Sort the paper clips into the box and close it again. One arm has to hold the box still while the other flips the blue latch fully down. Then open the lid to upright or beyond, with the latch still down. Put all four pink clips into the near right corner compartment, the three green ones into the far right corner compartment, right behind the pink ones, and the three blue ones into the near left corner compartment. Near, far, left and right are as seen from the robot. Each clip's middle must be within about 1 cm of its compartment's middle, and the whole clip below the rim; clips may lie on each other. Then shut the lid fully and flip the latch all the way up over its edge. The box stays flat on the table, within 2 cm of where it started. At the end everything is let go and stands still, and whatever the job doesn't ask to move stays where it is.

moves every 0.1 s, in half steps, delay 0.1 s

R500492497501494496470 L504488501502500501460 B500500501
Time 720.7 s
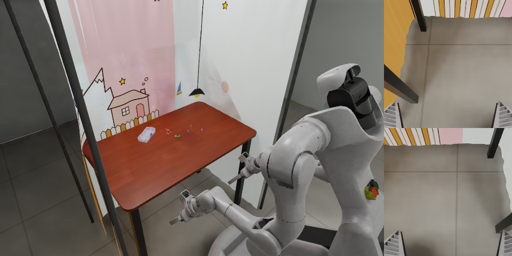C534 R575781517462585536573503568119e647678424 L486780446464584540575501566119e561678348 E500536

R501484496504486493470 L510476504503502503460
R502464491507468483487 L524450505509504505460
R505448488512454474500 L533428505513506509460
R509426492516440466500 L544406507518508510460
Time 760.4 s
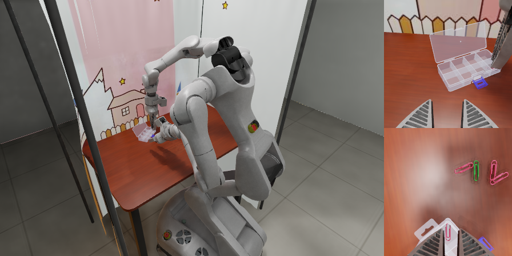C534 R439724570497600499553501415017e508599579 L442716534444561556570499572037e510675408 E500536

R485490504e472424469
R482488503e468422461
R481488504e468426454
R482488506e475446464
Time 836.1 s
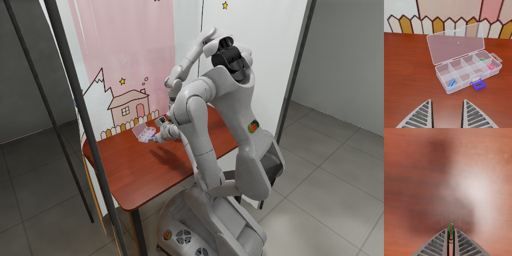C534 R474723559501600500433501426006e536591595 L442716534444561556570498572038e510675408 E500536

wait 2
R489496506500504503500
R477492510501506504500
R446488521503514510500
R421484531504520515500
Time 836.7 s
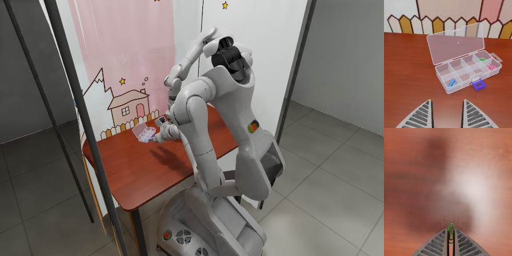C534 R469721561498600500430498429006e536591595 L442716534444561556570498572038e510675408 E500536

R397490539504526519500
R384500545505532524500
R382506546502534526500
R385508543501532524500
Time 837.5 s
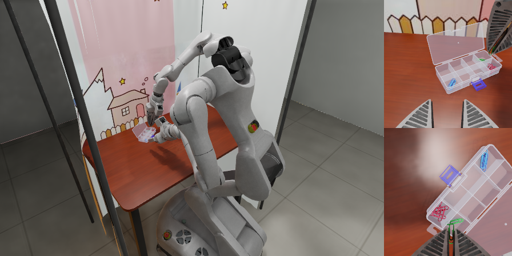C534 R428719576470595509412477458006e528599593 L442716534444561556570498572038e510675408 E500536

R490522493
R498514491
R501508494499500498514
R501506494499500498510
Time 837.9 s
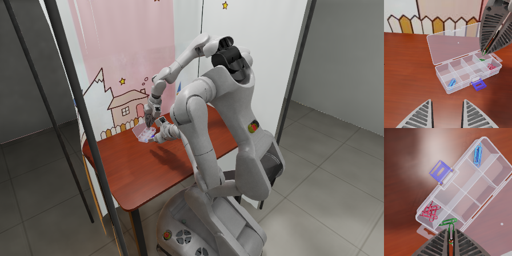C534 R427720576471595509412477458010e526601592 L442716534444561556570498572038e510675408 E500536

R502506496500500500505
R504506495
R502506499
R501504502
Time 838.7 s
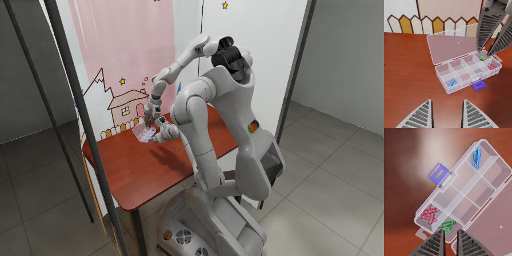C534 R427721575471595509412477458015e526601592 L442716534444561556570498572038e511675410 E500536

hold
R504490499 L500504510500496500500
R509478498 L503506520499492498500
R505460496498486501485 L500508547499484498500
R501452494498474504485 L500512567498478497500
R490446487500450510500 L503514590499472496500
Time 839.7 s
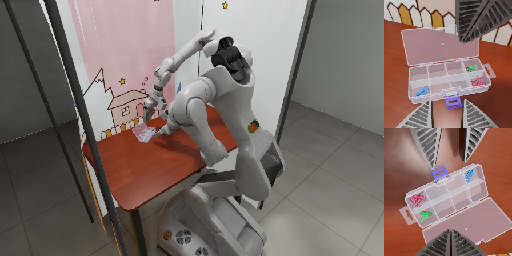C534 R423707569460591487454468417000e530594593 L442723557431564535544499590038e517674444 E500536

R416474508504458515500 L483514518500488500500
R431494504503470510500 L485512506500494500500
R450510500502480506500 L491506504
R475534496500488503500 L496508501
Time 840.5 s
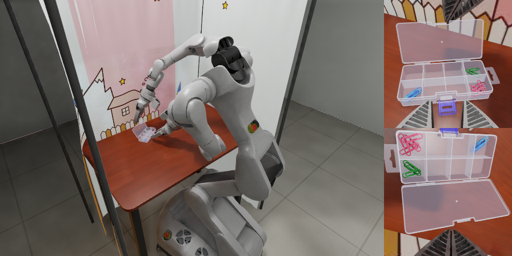C534 R409711569456587478480466408000e521600589 L440727559429563531540499592038e516673450 E500536

R532486493
R532476496
R532478496
R537484492497500500500
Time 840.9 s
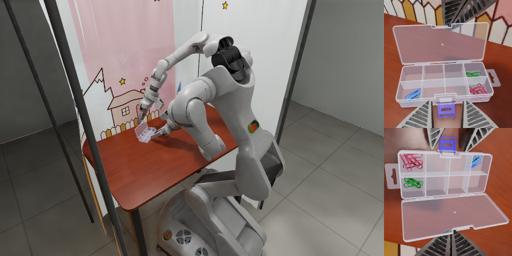C534 R416710567456587478480467408000e526598591 L439727559429563531540499592038e516673450 E500536

R543492490493500498500
R544506492487496492500
R547520492480494487500
R544540495482494483500
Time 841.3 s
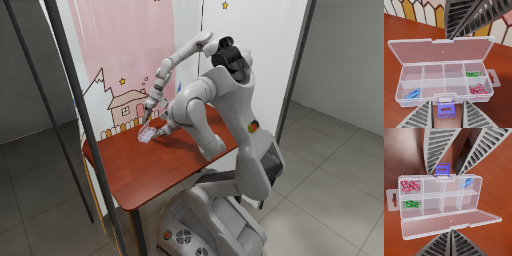C534 R425710565461586468481459411000e529598593 L440727559429563532540499592038e516673450 E500536

R538554491483494480500
R524548492489496486500 Le490504497
R516540495497498492500 L502500499e490504497
R509526496 L502498499
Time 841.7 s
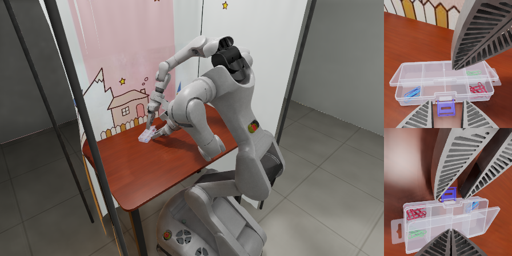C534 R430719564470587461480454414000e524604590 L440728559429563531540499592038e515673450 E500536

R504518499 L504498499
R501510502 L504498499
R501506502
R498506501
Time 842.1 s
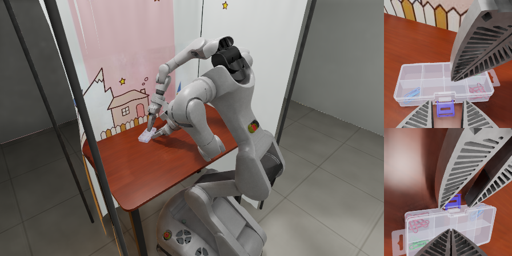C534 R430721564470587460480454414000e523606590 L440727559429563532540498592038e515673450 E500536

R498506501
hold
hold
hold
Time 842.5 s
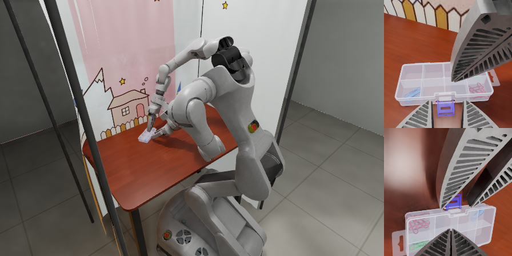C534 R430722564470587460480453414000e523606590 L440727559429563532540499592038e515674449 E500536

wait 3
R501502502500500500508 L502504496500500500495
R501504502 L504506495500500500495
R501504502 L502506496500500500495
R501504502 L500504500500500500495
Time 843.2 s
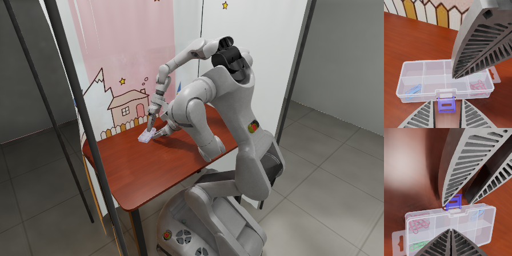C534 R430722563470587460480453414000e523606590 L440728558429563531540499592032e515674449 E500536

hold
L501504502
L500504503
hold
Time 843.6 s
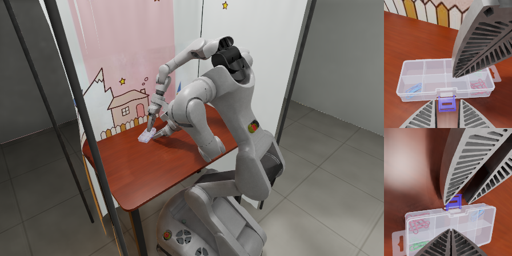C534 R430722563470587460480453414000e523606590 L441728558429563531539499592028e515674449 E500536

L498502501500500500495
L498500501502500499495
L498500501500500500495
L498500501500500500495
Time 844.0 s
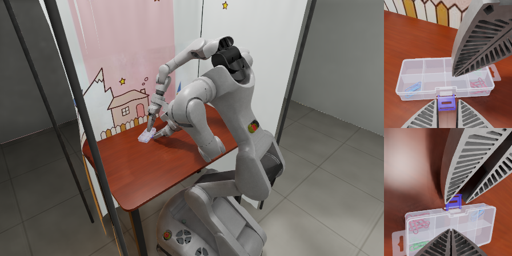C534 R430722563470587460480453414000e523606590 L441728558429563531539498592023e515674449 E500536

L500502500500500500495
L500500500500500500495
L500500500500500500495
L500500500500500500495
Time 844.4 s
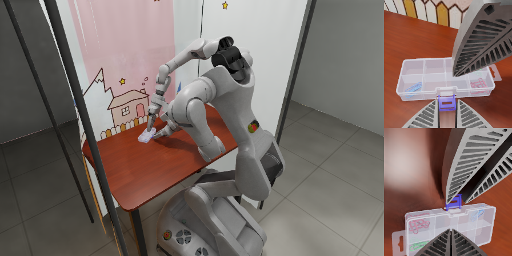C534 R430722564470587460480453414000e523606590 L441728558429563531539499592021e515674449 E500536

R501504502 L500494500500500500508
L500488500
R503504500 L498484501
R504504502 L497484502
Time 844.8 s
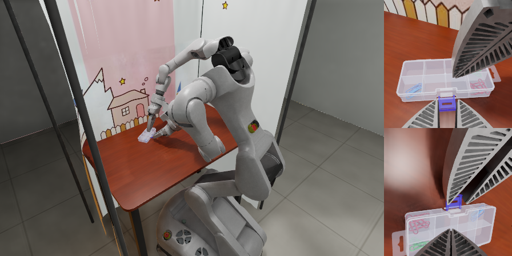C534 R430722563470586460480453414000e523606590 L440727558429563531540499592021e515674449 E500536

R504504502 L494484502
R504504502 L492484503
R504502502 L489484506
R504502502 L486486505
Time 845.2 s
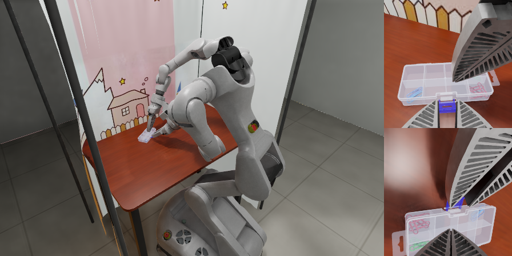C534 R430722564470586460480453414000e523606590 L440725558430564531540499592021e515673449 E500536

R504504502 L490488503
R506504501 L494492502
R506504501 L496494501501500502515
R506504501 L496496501500500500515
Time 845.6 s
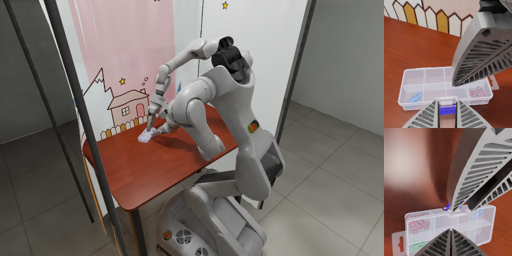C534 R430722564469586460480453414000e523606590 L439724559429563532540498592026e515673450 E500536

R506504501 L497496500500500500510
R506504501
R506504501 L511508494
R506504501 L524518489
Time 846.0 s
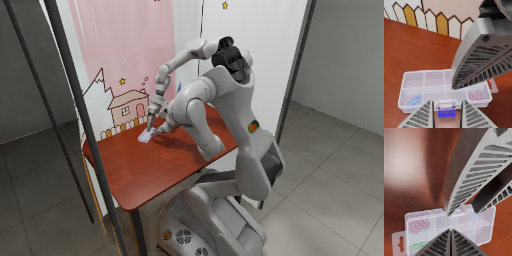C534 R430722564469586460480453414000e523606590 L439723559429563532540498592035e515673449 E500536

R506504501 L529526486
R506504501 L526528485
R506502501 L514518489
R503502500 L505508494
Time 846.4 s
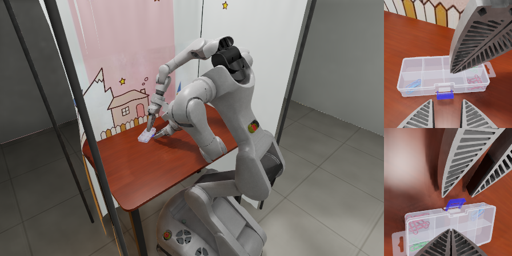C534 R430722564469586460480453414000e523606590 L444728557430563532540498592035e517674447 E500536

R503502500 L500502497
R504502502 L500502497
R504502502 L500502497
R504502502
R504502502
R504502502
R503502500
R503502500
R504502502
R504502502
R504502502
R504504502502500499490 L499502498497500492465
R504504502 L497502500494498485465
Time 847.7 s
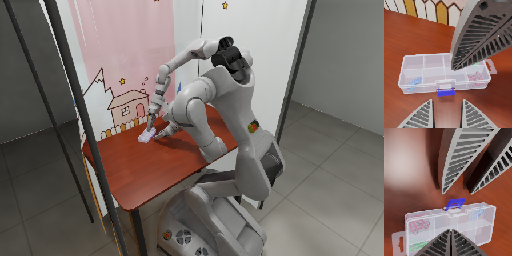C534 R430722564469587460480453414000e523606590 L444728556430565531540499592015e517673448 E500536

R503504500 L495500504494498482485
R503504500 L496496508494500482500
R504504502 L492496509497502490500
R504504502 L484494509
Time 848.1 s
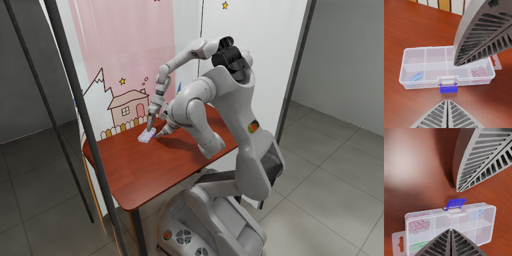C534 R430722564469587460480453414000e523606590 L443729557438573528539499592000e515673452 E500536

R504504502 L485496506503500508500
R504504502 L486494508507500512500
R504504502 L485498506508500517500
R504504502 L488502504508500517500
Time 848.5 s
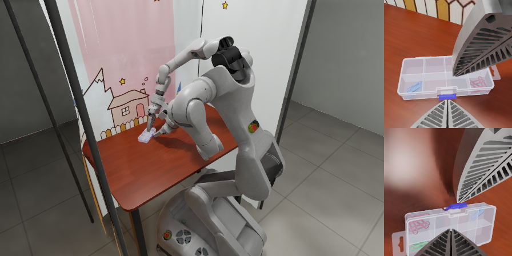C534 R430722564469587460480453414000e523606590 L440727558432567530539498592000e513674451 E500536

R504504502 L490504503504500509500
R504504502 L490504503e506498501
R504504502 L492500503e508496504
R504504502
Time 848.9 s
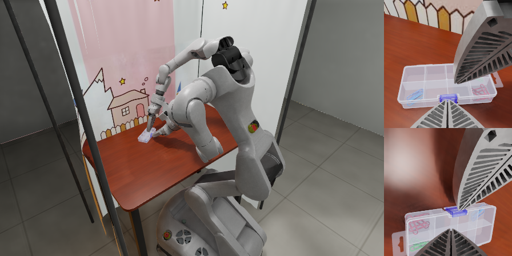C534 R430722564469587460480453414000e523606590 L438727558429563531539498592000e513674449 E500536

R504504502
R504504502
R504504502
R504504502
R504504502
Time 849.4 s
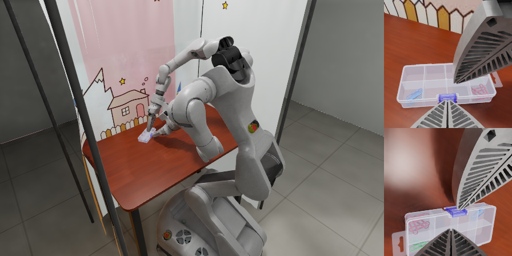C534 R430722564469587460480453414000e523606590 L438727558429563531539498592000e514674448 E500536

R504504502
R504504502
R504504502
R504504502
R504504502
R504504502
R504498502 L510500497
R504494502 L521498494
R504482502 L531482484500506500540
R504470502 L536466475500512500540
R518450517498500501540 L537458470497516500540
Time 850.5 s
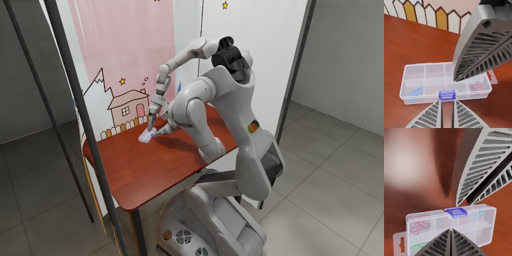C534 R431720563471587461480454413000e526604591 L444723556431563535543498590035e517674445 E500536

R534438532498500501540 L533454468497518500540e533498450
R546432545498502501540 L522466476500514500540e530496463
R549430548500502503540 L520482483500510500540
R533446538500502503540 L511492492500504500540
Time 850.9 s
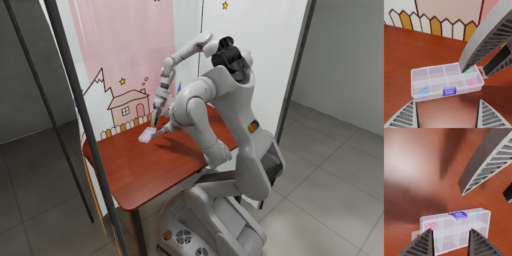C534 R442710571471587460480454414061e533597594 L448715551434563541552498586091e521674438 E500536

R517460522500502503540 L505498496500502500529
R506478511498500501540 L503500500500500500513
R498486504498500501529
R494492502501500502513
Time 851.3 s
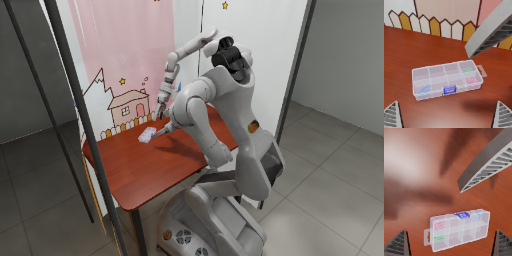C534 R445706574471587460479454414116e538594596 L449715551434563541552498585118e522674436 E500536

R494492499
R491490502
R491490504
R494494502
